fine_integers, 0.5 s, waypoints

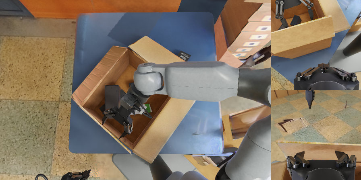R 400 -4 387, -12 73 -68, 99 17 1, 89. L 344 143 438, 0 -34 -94, -99 16 -6, 0. Camera 357 -101 1138, 13 -12 -98, -68 -74 0
39974,-444,38707,-15592,-18537,-6944,8891,34374,14326,43839,18651,-22124,3937,0

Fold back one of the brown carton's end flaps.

38480,6743,37085,-15239,-18298,-7078,8928,34375,14311,43831,18636,-22127,3947,0
